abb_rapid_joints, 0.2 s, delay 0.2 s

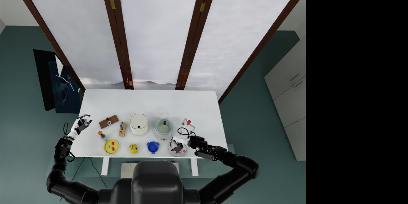R joints 87 -58 -19 112 -47 6 -14, 303 -144 144, -38 77 -51, 91 20 -37, 28, tips -53 126 178, -57 177 195, -58 128 143, -77 133 132, -96 140 122. L joints -31 51 -32 -46 16 -28 -28, 491 413 199, 50 -83 26, 86 46 -21, 36, tips 38 110 198, 41 180 210, 43 126 150, 64 130 145, 85 133 139. Camera 22 -6 1269, 49 -1 -87, 0 -100 1
T_ROB_R: MoveAbsJ [86.8,-58.0,-19.4,111.7,-46.8,5.9,-13.6], vmax, fine, tool0;
T_ROB_R: g_MoveTo 28.1;
T_ROB_R: Set_thumb [-52.8,125.9,178.2];
T_ROB_R: Set_index [-57.4,176.6,195.1];
T_ROB_R: Set_middle [-58.1,127.6,143.5];
T_ROB_R: Set_ring [-77.1,133.4,132.2];
T_ROB_R: Set_little [-96.3,139.6,122.0];
T_ROB_L: MoveAbsJ [-31.2,50.9,-32.2,-45.6,15.9,-27.6,-28.2], vmax, fine, tool0;
T_ROB_L: g_MoveTo 36.2;
T_ROB_L: Set_thumb [37.8,109.8,198.0];
T_ROB_L: Set_index [41.1,180.4,210.0];
T_ROB_L: Set_middle [43.2,126.1,150.4];
T_ROB_L: Set_ring [64.5,130.3,144.7];
T_ROB_L: Set_little [85.3,133.3,138.8];

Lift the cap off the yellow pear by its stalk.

T_ROB_R: MoveAbsJ [77.2,-35.3,-15.7,108.0,-52.7,-18.1,-15.8], vmax, fine, tool0;
T_ROB_R: g_MoveTo 26.6;
T_ROB_L: MoveAbsJ [-24.6,61.3,-24.9,-60.9,36.6,-8.8,-35.5], vmax, fine, tool0;
T_ROB_L: g_MoveTo 34.9;
